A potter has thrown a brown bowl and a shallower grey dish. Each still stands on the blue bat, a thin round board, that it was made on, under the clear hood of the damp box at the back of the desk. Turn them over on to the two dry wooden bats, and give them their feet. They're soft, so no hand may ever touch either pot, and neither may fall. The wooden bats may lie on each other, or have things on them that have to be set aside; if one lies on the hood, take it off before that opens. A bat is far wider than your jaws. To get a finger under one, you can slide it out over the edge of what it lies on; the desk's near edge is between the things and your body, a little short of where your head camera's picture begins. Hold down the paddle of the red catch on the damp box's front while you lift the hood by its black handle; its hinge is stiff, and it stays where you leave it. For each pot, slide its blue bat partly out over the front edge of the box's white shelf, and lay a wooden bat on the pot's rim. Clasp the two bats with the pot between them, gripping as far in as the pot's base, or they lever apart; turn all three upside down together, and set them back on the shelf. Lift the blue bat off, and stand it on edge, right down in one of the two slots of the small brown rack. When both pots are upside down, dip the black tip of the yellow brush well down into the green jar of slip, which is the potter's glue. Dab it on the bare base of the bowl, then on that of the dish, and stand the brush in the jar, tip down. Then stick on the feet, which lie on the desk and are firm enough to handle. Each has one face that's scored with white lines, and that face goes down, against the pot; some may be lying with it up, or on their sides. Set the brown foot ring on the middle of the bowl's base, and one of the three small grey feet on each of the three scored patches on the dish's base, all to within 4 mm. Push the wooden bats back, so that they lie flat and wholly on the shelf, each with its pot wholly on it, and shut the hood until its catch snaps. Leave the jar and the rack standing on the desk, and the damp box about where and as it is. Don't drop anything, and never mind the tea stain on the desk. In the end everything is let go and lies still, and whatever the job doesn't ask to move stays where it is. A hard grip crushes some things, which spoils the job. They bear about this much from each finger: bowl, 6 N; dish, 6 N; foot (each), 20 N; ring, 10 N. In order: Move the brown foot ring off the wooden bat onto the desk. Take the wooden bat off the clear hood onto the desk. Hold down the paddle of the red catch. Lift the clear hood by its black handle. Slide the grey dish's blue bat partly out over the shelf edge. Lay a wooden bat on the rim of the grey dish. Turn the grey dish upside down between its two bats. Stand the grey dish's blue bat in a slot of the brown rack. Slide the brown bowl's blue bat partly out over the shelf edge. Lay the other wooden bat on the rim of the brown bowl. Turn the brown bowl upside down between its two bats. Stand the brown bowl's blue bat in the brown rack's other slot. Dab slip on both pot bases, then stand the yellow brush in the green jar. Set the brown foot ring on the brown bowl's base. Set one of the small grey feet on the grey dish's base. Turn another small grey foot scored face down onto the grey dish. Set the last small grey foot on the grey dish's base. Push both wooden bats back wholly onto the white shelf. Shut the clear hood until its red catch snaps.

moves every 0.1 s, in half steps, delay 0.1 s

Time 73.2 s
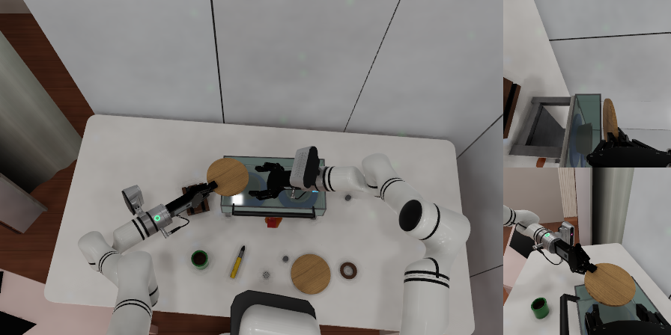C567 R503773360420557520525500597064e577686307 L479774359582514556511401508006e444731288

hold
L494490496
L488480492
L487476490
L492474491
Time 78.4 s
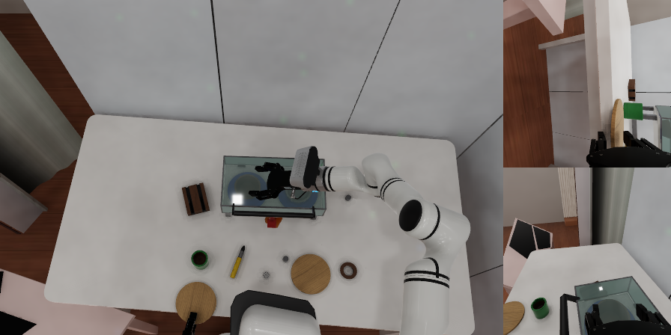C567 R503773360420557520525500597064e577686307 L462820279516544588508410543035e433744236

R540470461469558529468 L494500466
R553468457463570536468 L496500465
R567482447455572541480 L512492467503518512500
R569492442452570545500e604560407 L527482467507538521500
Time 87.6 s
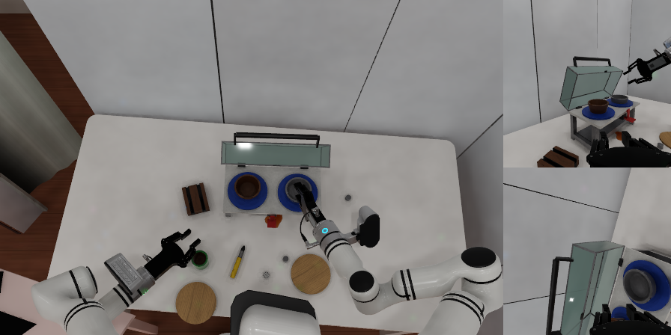C567 R531767352471551581517586452032e605705288 L465783327570518569570500428029e414719285

R498588440525502509500
R505590450528502510500
R507586460532502513500
R505560482528502510500
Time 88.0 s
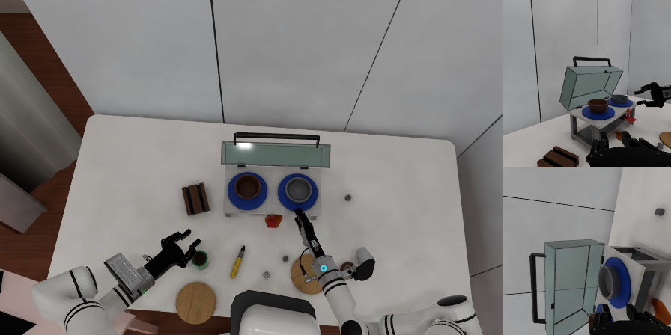C567 R533787341469527591510596474032e600730269 L465783327570518569570500428029e414719285

R502532504524504509500
R499510507513502505500
R492504497
R497498497
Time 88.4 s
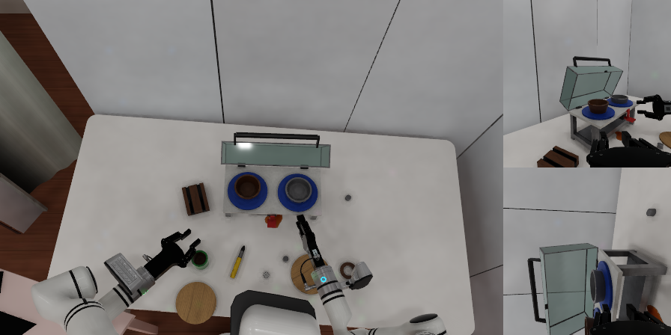C567 R534794341470514594505599487032e590739262 L465783327570518569570500428029e414719285

hold
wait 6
R493504520
R485506541
R482502538
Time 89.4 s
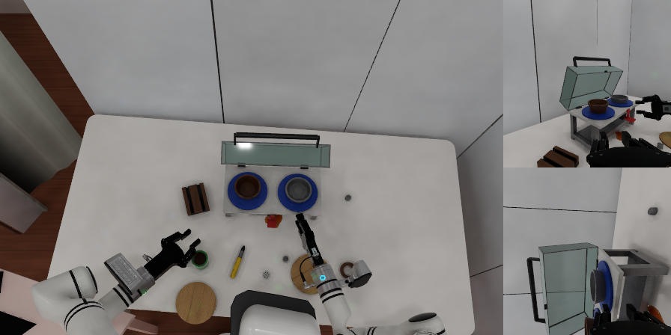C567 R533794343470514594505599487032e589739263 L465783327570518569570500428029e414719285

R485502526
R493510514
R494518507
R494516501
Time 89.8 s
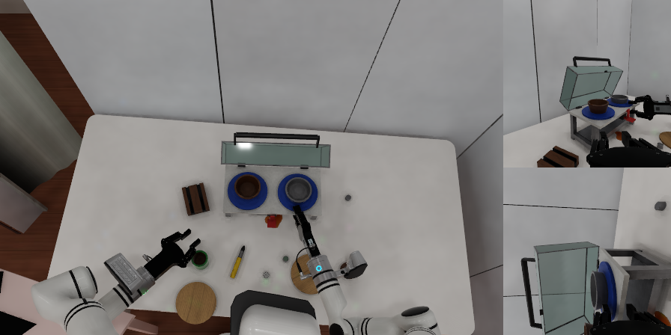C567 R532795348470514594505599487032e586739266 L465783327570518569570500428029e414719285

R493510499
R494510496
R494508496
R493508488
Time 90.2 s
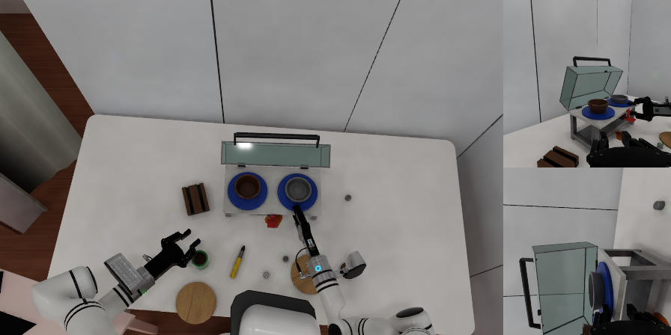C567 R532797348470513595505599488034e584740265 L465783327570518569570500428029e414719285

R494508481
R496508476
R497508473
R497506473
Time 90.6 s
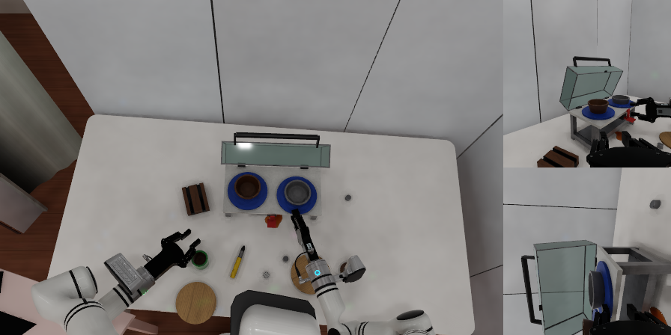C567 R531797346470513595504599488034e584741264 L465783327570518569570500428029e414719285

R500502474
R500504485
R503504497
hold
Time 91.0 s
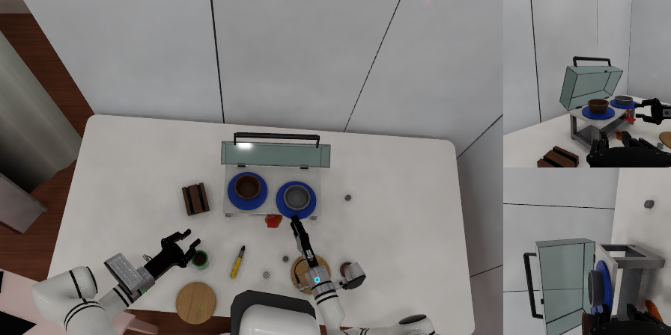C567 R530797341470513594504599487034e586741262 L465783327570518569570500428029e414719285

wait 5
R499492503
R495482509
R492478512511500506500
R492480512524500509500
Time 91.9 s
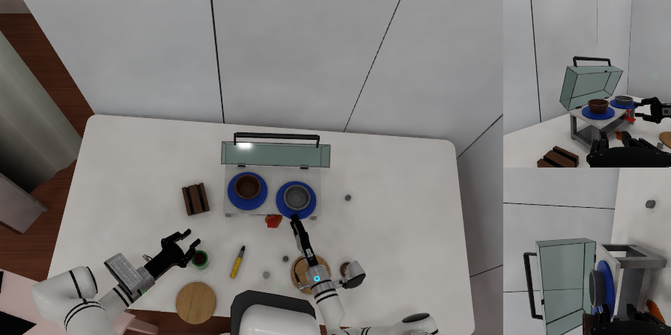C567 R531795342470513595504599488034e586741262 L465783327570518569570500428029e414719285

R486486504517500504473
R481490497507498501473
R490492498503498501485
R495498498
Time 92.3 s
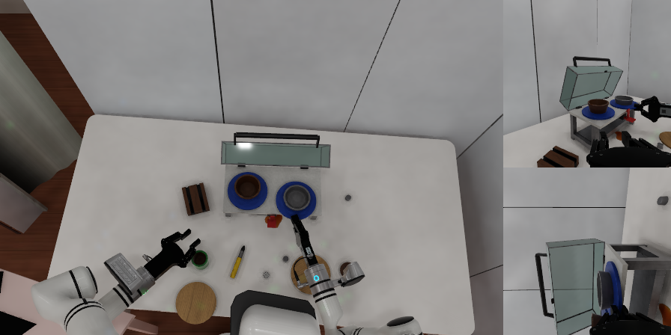C567 R530793343470504595502600497007e580743261 L465783327570518569570500428029e414719285

R496498495
R497500493
R500500485501500502506
R501498478
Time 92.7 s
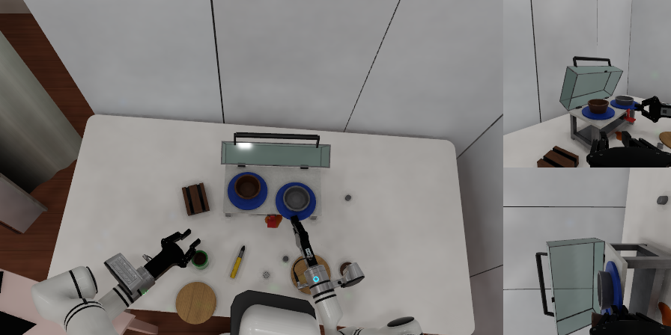C567 R530793342470503595501600497006e580743261 L465783327570518569570500428029e414719285

R500498476
R500498476
R503498481
R503500486
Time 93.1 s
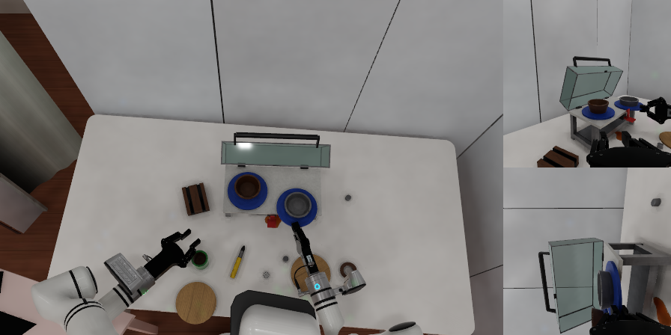C567 R530793338470503595501600497006e581744258 L465783327570518569570500428029e414719285

R501500491
hold
R499498498500500500515
R499498498500500500515
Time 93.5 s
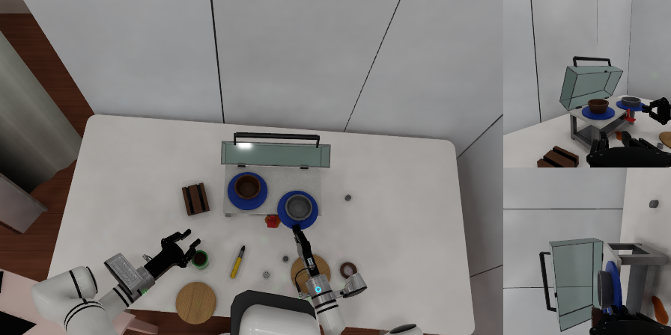C567 R530793336470503595501600497009e581744257 L465783327570518569570500428029e414719285

R500498500500500500510
hold
hold
hold
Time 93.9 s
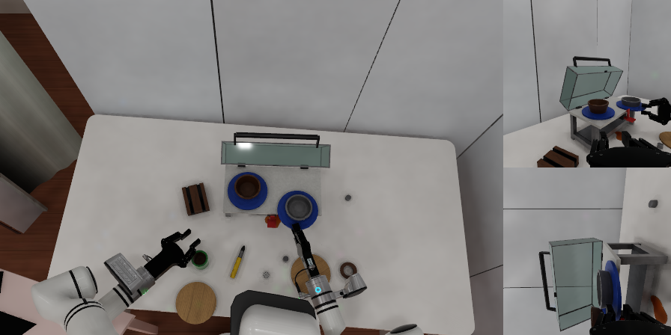C567 R530793336470504595501600497020e581744257 L465783327570518569570500428029e414719285

R505498487
R510498472
R513498464
R514498466
R509502476492498482500
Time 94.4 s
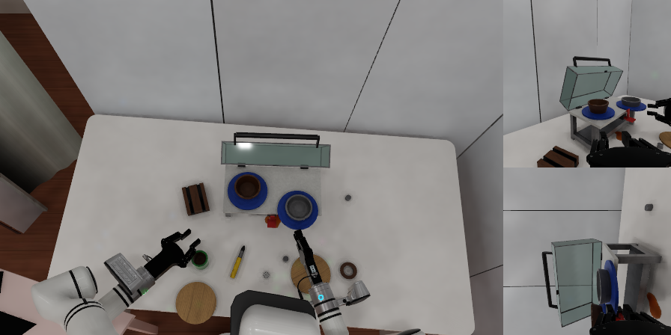C567 R532793331470504595501600497021e584743255 L465783327570518569570500428029e414719285

R505504487484496463500
R513510490475490452540
R517516488470486441540
R519520489469482439529
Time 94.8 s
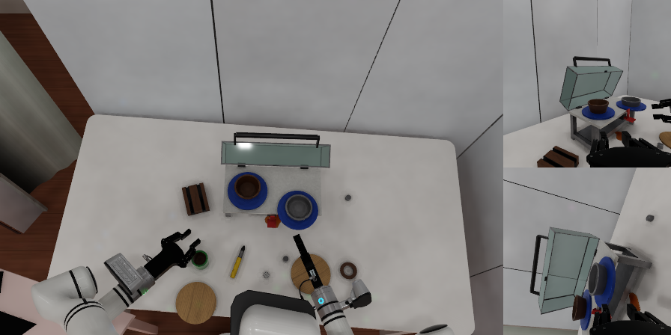C567 R533795327469526592533593485044e596737258 L465783327570518569570500428029e414719285

R517524488468478442511
R518526490469474444500e519444585
R515526494470470445500e498440606
R513526501472464445500
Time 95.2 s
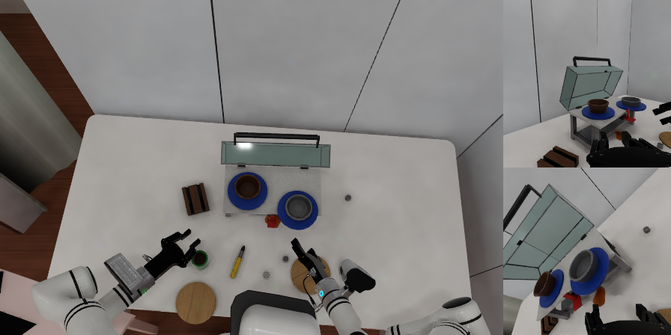C567 R536801323473559576573564476063e603725271 L465783327570518569570500428029e414719285

R510524502471462447500
R507524506470458450500
R504524509469456453500
R504524514468456457500
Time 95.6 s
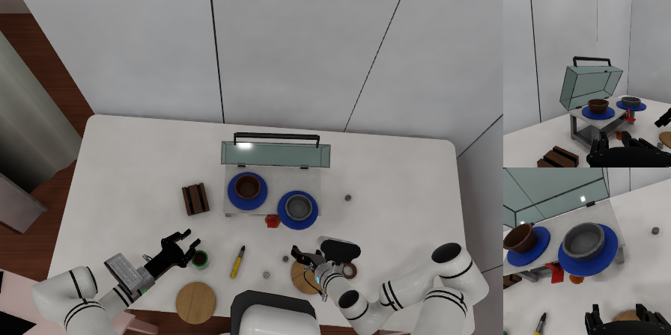C567 R539808322483584552597525492063e595709293 L465783327570518569570500428029e414719285

R498522516471456462500
R492514517478468475500
R485510511483478486500
R487506501491488495500
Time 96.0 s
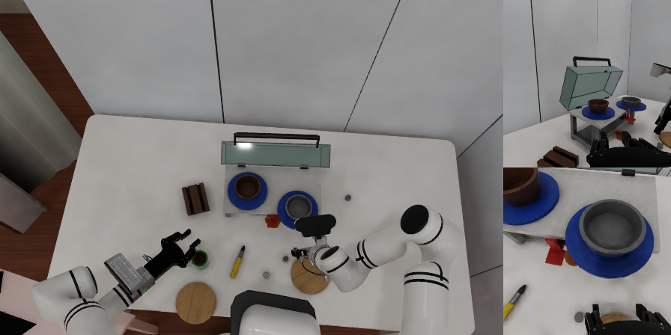C567 R541813324494595531599501517063e578692306 L465783327570518569570500428029e414719285

R488498503
R496500495e488494503
R497500497e488494503
R491498499
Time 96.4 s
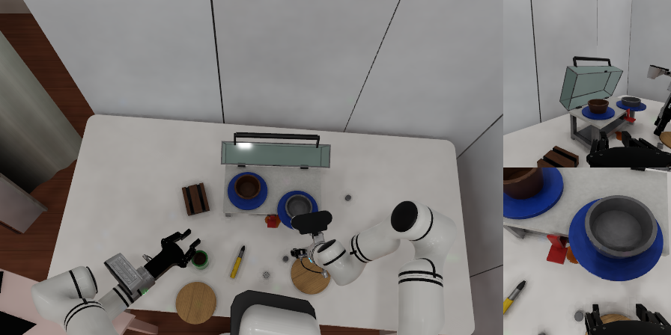C567 R540814324494596529598500519063e574690307 L465783327570518569570500428029e414719285

hold
R504502498
hold
hold
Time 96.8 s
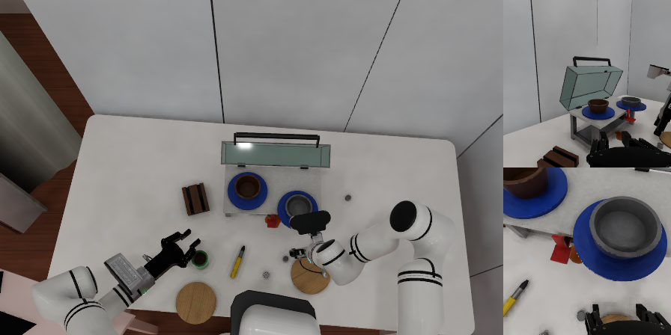C567 R540814324494596529598500520063e574689307 L465783327570518569570500428029e414719285

hold
hold
R500516500
R499534498
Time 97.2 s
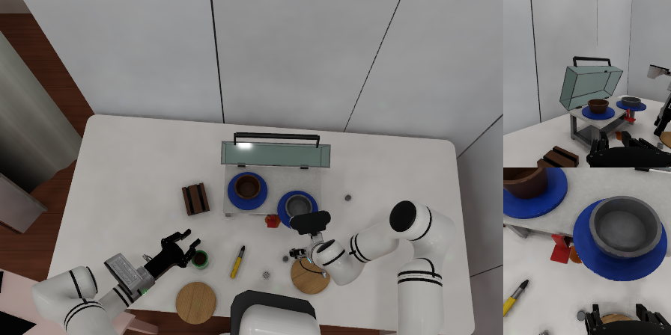C567 R540814324494596529598500520063e573690307 L465783327570518569570500428029e414719285

R501532493
R499520492
R502508490
R504504485
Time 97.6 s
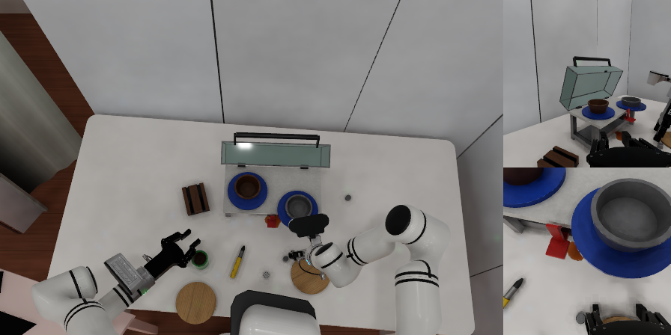C567 R540819324494596529598500520063e573694307 L465783327570518569570500428029e414719285

R509502476
R512500471
R520500456
R526500450
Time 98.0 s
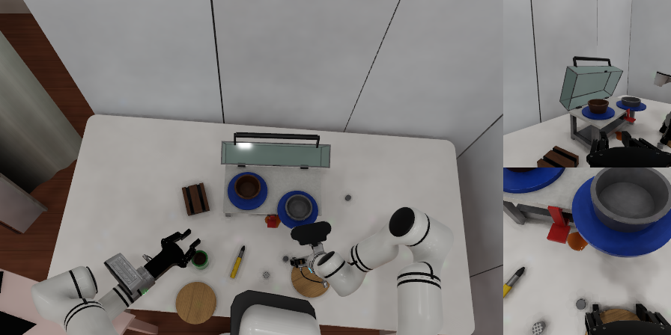C567 R541819318494596529598500520064e576697306 L465783327570518569570500428029e414719285

R528500444e524516490
R529500446e522516491
R525498446
R528500444
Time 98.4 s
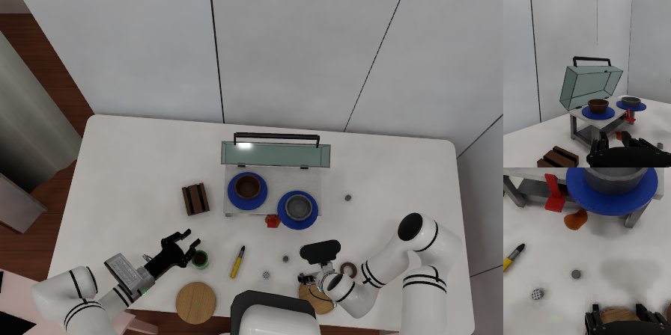C567 R546819306494596529598500520064e581700304 L465783327570518569570500428029e414719285

R530500443
R527500442
R519500459
R512502471
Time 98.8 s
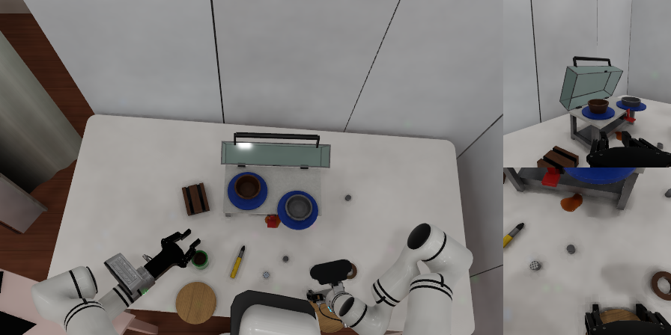C567 R551819296494595529598500520064e586705300 L465783327570518569570500428029e414719285

R505500487
R502500495
hold
hold
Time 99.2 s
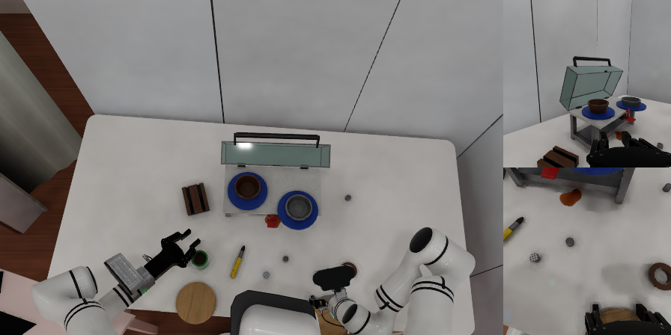C567 R552819293494596529598500520064e587707299 L465783327570518569570500428029e414719285

R501488502
R502476504
R502470510
R506470513
R505476511506512513500
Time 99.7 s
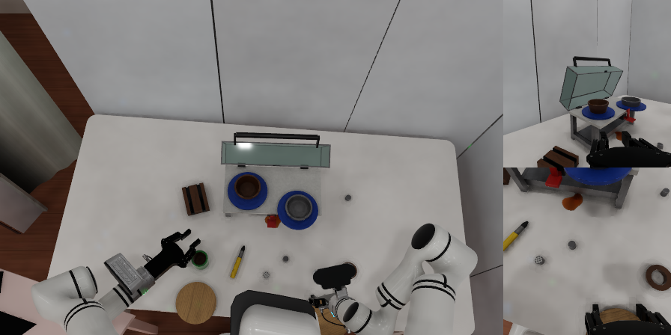C567 R551815293493596528598501520064e589705299 L465783327570518569570500428029e414719285

R506480508510524528500
R522482495511538541472
R529480487513546551472
R551484461511548552483
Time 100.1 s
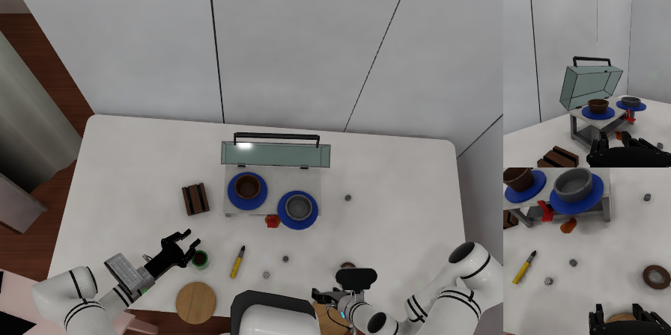C567 R551810294476589539597526501046e605704286 L465783327570518569570500428029e414719285

R563488438507546551500e596484319
R568498410503540547500e554486342
R561502400503532542500
R549514392499526538500
